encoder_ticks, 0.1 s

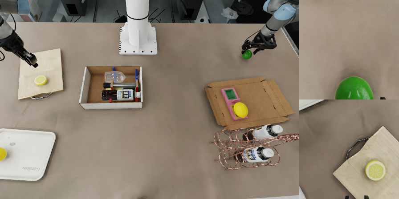R joints 54 -103 128 -84 123 77, 360 -507 204, 0 0 -100, -51 -86 0, 26. L joints -22 -49 -95 -169 -105 -69, 162 762 41, 0 1 -100, -8 -100 -1, 82. Camera 855 -9 799, -43 7 -90, 6 100 5
2667,881,3508,1093,3451,2921,26,1793,1494,971,120,849,1263,82

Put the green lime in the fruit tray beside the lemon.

2667,881,3508,1093,3451,2921,26,1800,1486,981,115,854,1257,82
